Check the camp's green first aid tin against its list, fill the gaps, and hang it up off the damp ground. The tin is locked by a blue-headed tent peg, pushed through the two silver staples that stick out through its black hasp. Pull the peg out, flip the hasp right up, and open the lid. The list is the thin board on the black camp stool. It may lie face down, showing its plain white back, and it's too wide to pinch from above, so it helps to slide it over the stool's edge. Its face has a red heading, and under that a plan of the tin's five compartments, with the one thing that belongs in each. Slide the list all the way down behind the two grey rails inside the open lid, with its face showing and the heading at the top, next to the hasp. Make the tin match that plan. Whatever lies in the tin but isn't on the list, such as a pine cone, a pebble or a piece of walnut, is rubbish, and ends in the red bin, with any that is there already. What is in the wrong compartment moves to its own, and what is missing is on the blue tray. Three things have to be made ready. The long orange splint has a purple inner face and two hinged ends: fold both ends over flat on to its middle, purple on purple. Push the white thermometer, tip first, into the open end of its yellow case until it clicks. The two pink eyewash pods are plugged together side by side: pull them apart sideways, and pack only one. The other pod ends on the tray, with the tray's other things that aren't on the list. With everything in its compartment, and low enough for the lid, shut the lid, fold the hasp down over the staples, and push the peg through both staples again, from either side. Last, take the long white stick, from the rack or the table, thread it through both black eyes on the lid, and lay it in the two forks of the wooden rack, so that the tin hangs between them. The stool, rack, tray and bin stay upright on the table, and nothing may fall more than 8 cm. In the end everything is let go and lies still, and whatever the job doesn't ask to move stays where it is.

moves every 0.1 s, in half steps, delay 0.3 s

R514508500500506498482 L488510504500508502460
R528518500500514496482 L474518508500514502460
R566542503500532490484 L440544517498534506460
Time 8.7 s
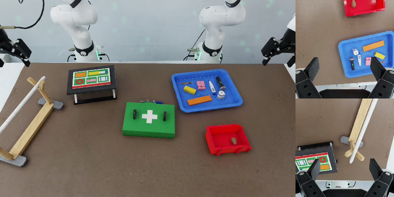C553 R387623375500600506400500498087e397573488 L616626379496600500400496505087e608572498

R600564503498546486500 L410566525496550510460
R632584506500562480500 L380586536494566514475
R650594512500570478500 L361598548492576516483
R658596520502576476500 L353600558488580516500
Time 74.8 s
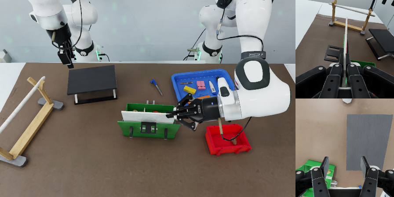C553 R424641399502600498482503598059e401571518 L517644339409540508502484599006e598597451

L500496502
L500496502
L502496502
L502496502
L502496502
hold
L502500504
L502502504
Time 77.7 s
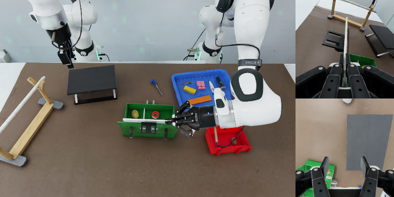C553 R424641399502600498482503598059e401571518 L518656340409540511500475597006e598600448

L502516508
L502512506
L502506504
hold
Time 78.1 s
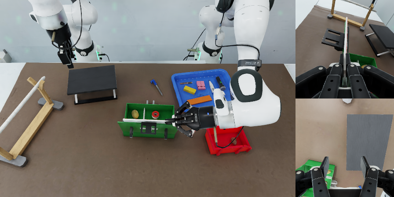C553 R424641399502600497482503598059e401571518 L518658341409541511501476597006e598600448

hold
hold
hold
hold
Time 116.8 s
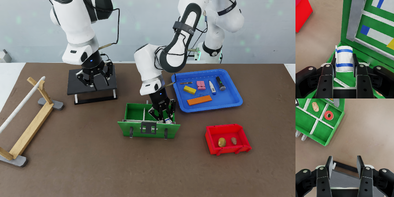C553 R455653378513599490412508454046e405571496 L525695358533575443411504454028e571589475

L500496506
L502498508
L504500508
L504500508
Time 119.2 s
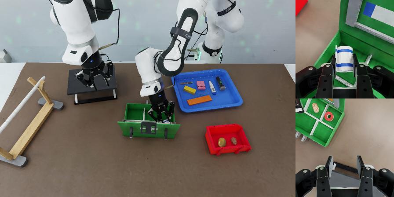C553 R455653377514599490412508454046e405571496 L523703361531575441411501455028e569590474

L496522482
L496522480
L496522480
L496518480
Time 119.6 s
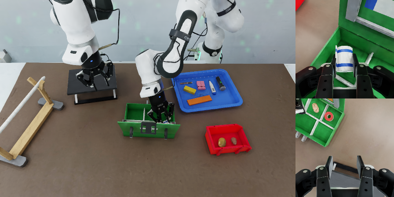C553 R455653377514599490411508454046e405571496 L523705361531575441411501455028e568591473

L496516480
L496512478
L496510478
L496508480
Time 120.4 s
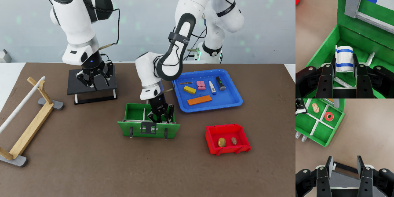C553 R455653377514599490411508454046e405571496 L523707360531575441411501454028e567593472

hold
L502498504
L502498504
L502498504
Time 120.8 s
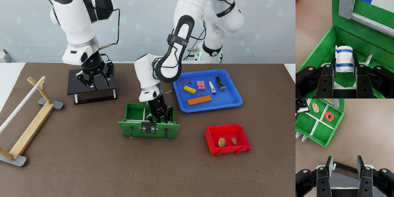C553 R455653377514599490411508454046e405571496 L522708358531574441411501455028e566594471

L502498504
L502498504
L502498504
L502498504
L502498504
L502498504
L502498504
L502498504
L502498504
L502498504
L502498506
L502500506
L502500506
L504502504
L504502504
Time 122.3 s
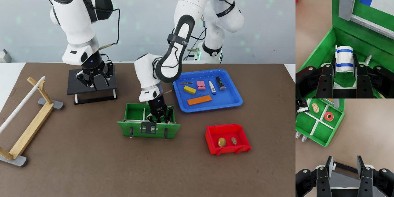C553 R455653377514599490411508454046e405571496 L522708358531574441411501454028e566594471

hold
hold
hold
hold
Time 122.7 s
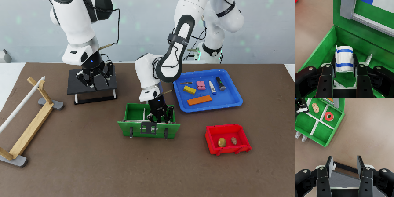C553 R455653377514599490411508454046e405571496 L523708358531575441411501454028e566594471

hold
R488492506502500498500 L498500500500500500514
R478486510 L498500500500500500511
R462476516504498496500 L498490498500500500511
R450466521504498496500 L500480498
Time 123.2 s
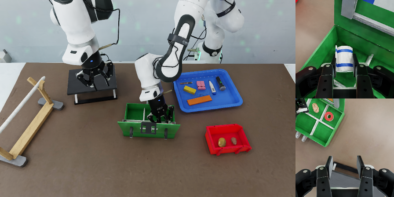C553 R455653377514599490411508454046e405571496 L523708359531575441411501454028e567593471

R448462523504496494500 L498456498
R454462525504496492500 L500434500
R470472522502494492500 L488418504510498504500
R484484518502494492500 L478410506520496508500
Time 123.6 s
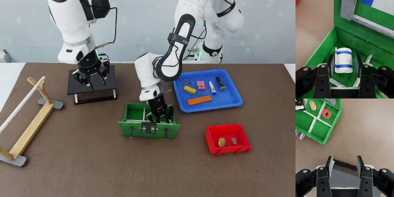C553 R451651378513599492411508456046e405571497 L522707358530575441411500454039e567593472

R494494514502494492500 L452418505536494516500
R498498512502494492500 L430428499546492525500
R498500512502494494500 L414446495552492527500
R498500510502494494500 L408464489552492527500
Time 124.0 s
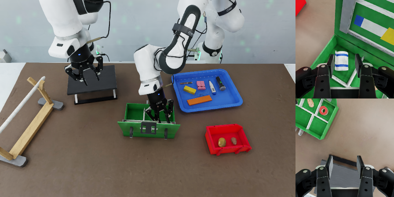C553 R447647380513599492411508456046e404571500 L520696360528579445412499453039e571589474

R496500510500496494500 L420484485542494521500
R496498508 L430502479534496516500
R496498508 L448516479522498508500
R498498504 L462522482514500504500
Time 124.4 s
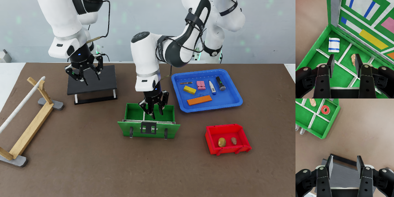C553 R447647380515599493412510454046e403571500 L511684363518593468415498448039e574589472

L474520484508502502500
L480516488506502502500
R502502496 L486512490
R504502494 L488510490
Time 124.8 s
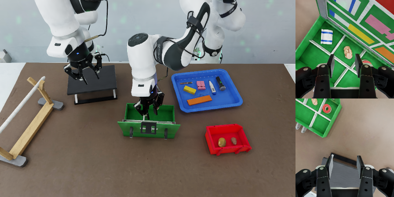C553 R446647382517598493412512454046e403571501 L506684362514597478416499445039e572593467

R504502494 L488508488
R504500494 L490506488
R504502496 L492502490
R502502496 L496500496
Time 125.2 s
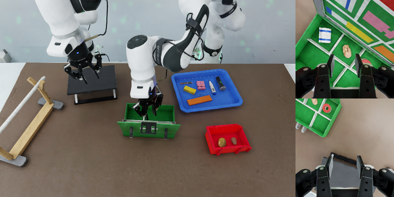C553 R446647382517598493412512454046e403571502 L505685362513597480416500446039e571594466

R502502498
L502496502
L502496504
L504496504
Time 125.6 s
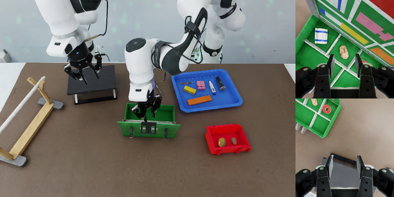C553 R446647382517598493412511454046e403571502 L503686360513597480416500446039e569597464

L504498504
L504498504
L504498504
L504498504
L504498504
L504498504
L504498504
L504498504
L502500504
L502500504
L502502504
hold
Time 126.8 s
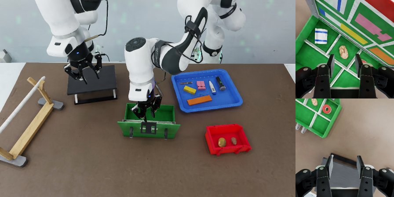C553 R446647382517598493412511454046e403571502 L503685360513597480416500446039e569596464

hold
hold
hold
hold
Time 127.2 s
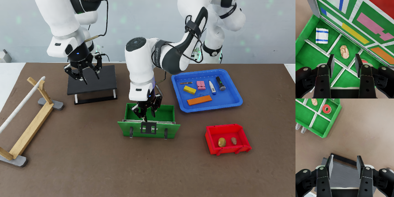C553 R446647382517598493412511454046e403571502 L504685360513597480416500446039e570596465

L498510498
L498520498
L498540498
L496558496
L494572492
L494578490
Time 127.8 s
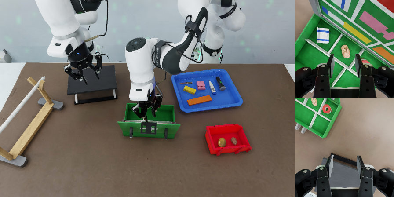C553 R446647382517598493412511454046e403571502 L504686361513597481416501446039e570596465

L494580486
L494574484
L492560482
L492550482494496500500
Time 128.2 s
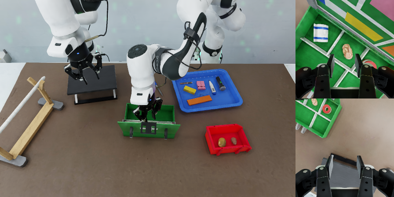C553 R446647382517598493412511454046e403571502 L504695362513597481415501448039e569597464

L492540482494496500500
L492536482494496500500
L494532482494496500500
L494526482494496500500
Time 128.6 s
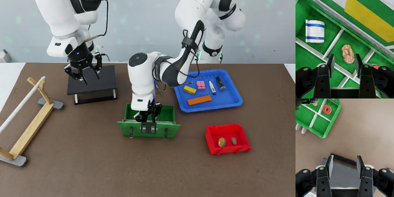C553 R446647381517598493412511454046e403571502 L504703362513598482415501448039e568599462

L494526482494496500500
L494526482494496500500
L494526482494496500500
L494526482494496500500
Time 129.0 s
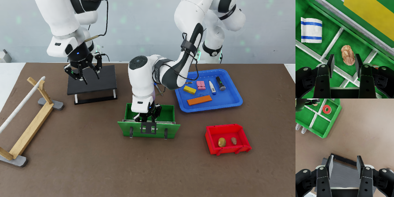C553 R446647381517598493412511454046e403571502 L504706362512598482415501448039e567600462

L494524482494496498500
L494520482494496498500
L494516482494496498500
L492512482494498500500
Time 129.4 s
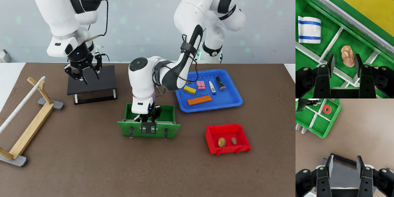C553 R446647381517598493412511454046e403571502 L504708362512598482415501448039e567601461

L492512482494498500500
L494510482494498498500
L496508486
L496504488
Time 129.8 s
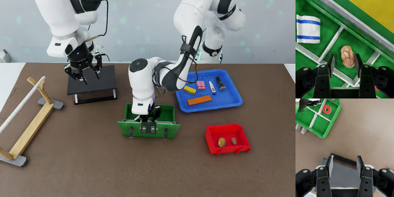C553 R446647381517598493412511454046e403571502 L504709362512598482415501447039e567602461

L494498490
L494496494
L498496498
hold
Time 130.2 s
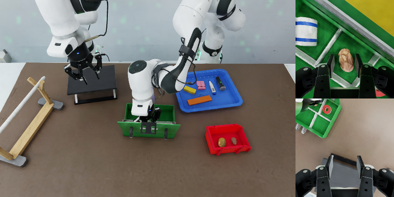C553 R446647381517598493412511454046e403571502 L504711361513597480416500446039e566603460

L504500504
L504500504
L504500504
L504500504
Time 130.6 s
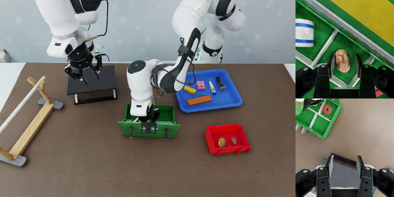C553 R446647381517598493412511454046e403571502 L503710360513597479415500447039e566603460

L504500504
L502500504
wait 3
L500498500500500500460
L500498500500500502460
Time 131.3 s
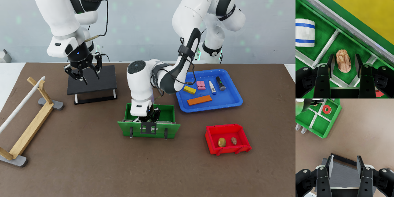C553 R446647381517598493412511454046e403571502 L503710360513597480416500446039e566603460

L500498500500500502462
L500498500500500502476
L500498500500500502476
L500498500500500502476
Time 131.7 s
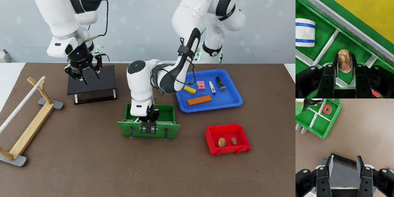C553 R446647381517598493412511454046e403571502 L503710360513597480416501446024e566603460

hold
hold
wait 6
L500502504
L500502506
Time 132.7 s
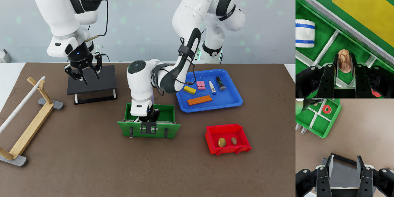C553 R446647381517598493412512454046e403571502 L503710360513597479416500446024e566603460

L500502506
L500502506
L500502506
L500500504
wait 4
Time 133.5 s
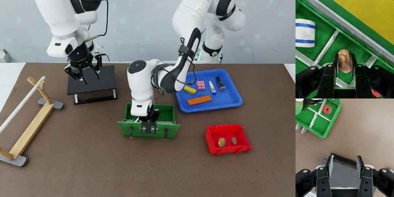C553 R446647381517598493412512454046e403571502 L503710360513597479415500447023e566603460

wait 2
L500492500
L500482500
L500454500
L500432500
L510404500
L520384500504504496490
L540368495508510496490
